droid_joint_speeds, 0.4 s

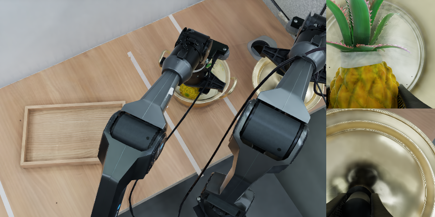R joints -57 91 -68 -1 66 1, 175 -417 142, 8 -10 -99, -82 -57 -1, 22. L joints -55 131 -109 1 67 -2, 297 -231 50, 6 -8 -99, -78 -62 0, 54. Camera -113 48 979, 37 -18 -91, -43 -90 0

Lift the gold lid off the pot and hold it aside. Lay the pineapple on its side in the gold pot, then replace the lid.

[0.00, 0.00, 0.00, 0.00, 0.00, 0.00, 1.00, 0.00, 0.01, 0.00, 0.00, -0.01, 0.00, 0.26]
